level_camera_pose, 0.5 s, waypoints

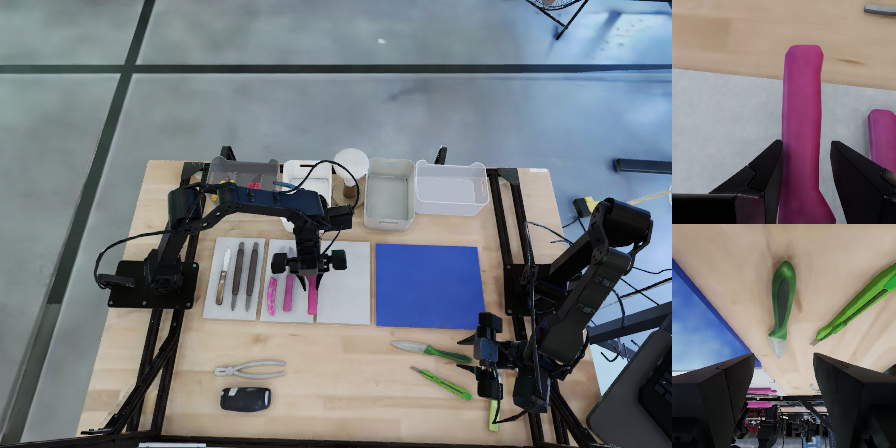R 291 961 119, -64 76 11, -17 0 -99, 47. L -63 958 280, 4 75 -66, -100 0 -6, 25. Camera 1024, 0 90 43, 100 0 0
R573740280436576511483500401047 L484740320504575434400500494025

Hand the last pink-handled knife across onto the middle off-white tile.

R576744279436576507490500401048 L482742322500576435400500501000
